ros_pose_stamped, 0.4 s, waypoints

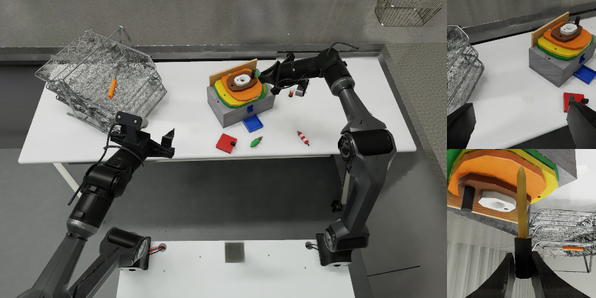R 482 -106 240, 38 70 -60, -90 43 -6, 13. L 252 207 293, 84 -27 -46, -32 -95 -2, 84. Camera -141 47 895, 49 -2 -87, -3 -100 1
right_pose: {position: {x: 0.4821, y: -0.1059, z: 0.2401}, orientation: {x: -0.488, y: 0.751, z: 0.214, w: 0.391}}
right_gripper: {position: 0.0132}
left_pose: {position: {x: 0.2515, y: 0.2067, z: 0.2933}, orientation: {x: 0.844, y: -0.143, z: 0.512, w: 0.073}}
left_gripper: {position: 0.0835}

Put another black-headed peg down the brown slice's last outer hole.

right_pose: {position: {x: 0.5115, y: -0.0526, z: 0.2861}, orientation: {x: -0.449, y: 0.702, z: 0.300, w: 0.465}}
right_gripper: {position: 0.0000}
left_pose: {position: {x: 0.2515, y: 0.2069, z: 0.2937}, orientation: {x: 0.844, y: -0.143, z: 0.511, w: 0.075}}
